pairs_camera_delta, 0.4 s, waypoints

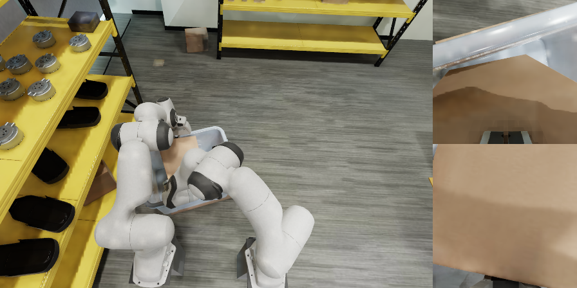R -205 202 1308, -25 27 93, 87 -35 34, 0. L -243 -36 1428, 15 72 68, 99 -9 -13, 4. Camera 1559, 2 -55 -84

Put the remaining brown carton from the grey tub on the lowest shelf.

R: position x=+25 y=-90 z=-119 rotation rx=+5.5 ry=-5.5 rz=-6.3 grip=+1 | L: position x=-9 y=-19 z=-126 rotation rx=-1.1 ry=+1.5 rz=-8.4 grip=+10
